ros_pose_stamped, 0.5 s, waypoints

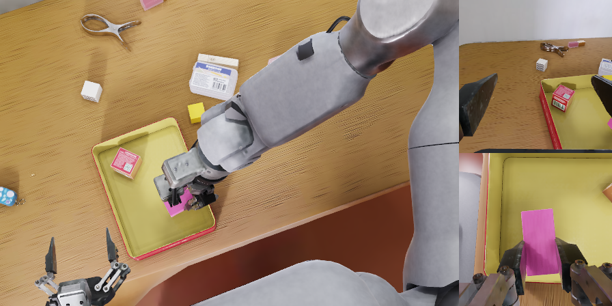R 316 33 84, -6 34 -94, 99 15 -1, 29. L 295 208 223, 95 -17 -26, -17 -99 1, 88. Camera 98 20 1299, 22 -8 -97, -34 -94 0
right_pose: {position: {x: 0.3161, y: 0.0328, z: 0.0843}, orientation: {x: -0.641, y: -0.748, z: -0.111, w: 0.135}}
right_gripper: {position: 0.0293}
left_pose: {position: {x: 0.2950, y: 0.2082, z: 0.2228}, orientation: {x: 0.793, y: -0.063, z: 0.604, w: 0.056}}
left_gripper: {position: 0.0882}

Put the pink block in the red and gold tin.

right_pose: {position: {x: 0.3130, y: 0.0543, z: 0.0431}, orientation: {x: -0.601, y: -0.780, z: -0.106, w: 0.138}}
right_gripper: {position: 0.0000}
